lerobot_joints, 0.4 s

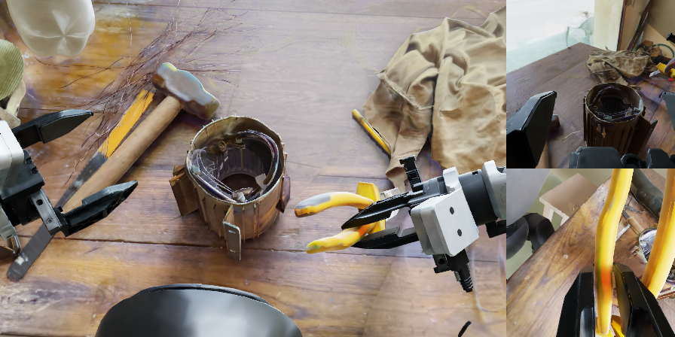R joints -49 -89 52 -4 61 -39 77, 186 -111 185, -22 87 -45, 82 41 40, 14. L joints -8 60 56 -40 -90 68 -28, 221 134 258, 61 -78 -17, -79 -62 1, 81. Camera 4 -24 754, 39 3 -92, 9 -100 0
{"right_j1.pos": -49.4, "right_j2.pos": -89.4, "right_j3.pos": 52.4, "right_j4.pos": -4.2, "right_j5.pos": 61.3, "right_j6.pos": -38.7, "right_j7.pos": 77.2, "right_grip.pos": 17, "left_j1.pos": -8.1, "left_j2.pos": 60.0, "left_j3.pos": 56.2, "left_j4.pos": -40.1, "left_j5.pos": -90.0, "left_j6.pos": 68.0, "left_j7.pos": -27.6, "left_grip.pos": 100}

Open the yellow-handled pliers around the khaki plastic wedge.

{"right_j1.pos": -62.8, "right_j2.pos": -71.8, "right_j3.pos": 48.5, "right_j4.pos": -7.4, "right_j5.pos": 64.7, "right_j6.pos": -21.4, "right_j7.pos": 63.5, "right_grip.pos": 0, "left_j1.pos": -8.1, "left_j2.pos": 60.0, "left_j3.pos": 56.2, "left_j4.pos": -40.1, "left_j5.pos": -90.0, "left_j6.pos": 68.0, "left_j7.pos": -27.6, "left_grip.pos": 100}
